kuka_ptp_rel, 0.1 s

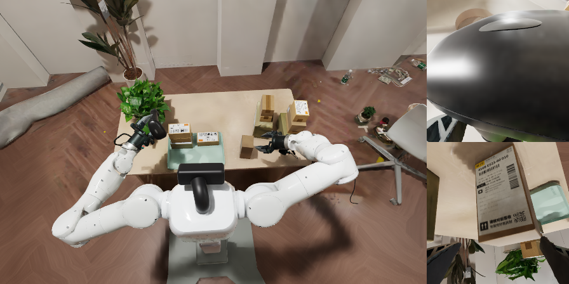R joints 41 -28 -90 -89 -91 20 -43, 419 -282 171, 39 72 -58, -83 54 12, 81. L joints 137 -22 -116 -118 -1 -22 10, 442 257 345, 84 -54 10, -19 -45 -87, 49. Camera -199 -46 1256, 49 1 -87, 0 -100 -2

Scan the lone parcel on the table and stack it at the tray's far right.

R: PTP_REL {A1 -3.16, A2 -0.94, A3 2.04, A4 3.03, A5 -3.13, A6 5.91, A7 -0.95}
R: GRIP(82.0)
L: GRIP(4.6)
